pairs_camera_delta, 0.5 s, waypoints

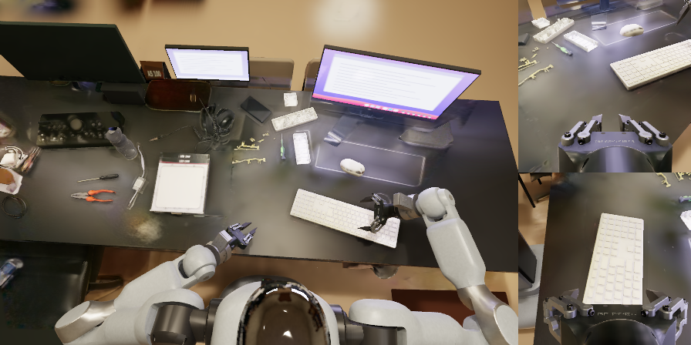R 379 163 1199, -55 22 80, 18 -91 38, 102. L -23 200 1167, 52 -24 82, 72 64 -27, 27. Camera 1282, -1 -37 -93

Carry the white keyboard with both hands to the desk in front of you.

R: position x=-17 y=-45 z=+24 rotation rx=+2.1 ry=-4.6 rz=-36.8 | L: position x=+144 y=+9 z=+12 rotation rx=-2.5 ry=+2.7 rz=+17.7 grip=-27
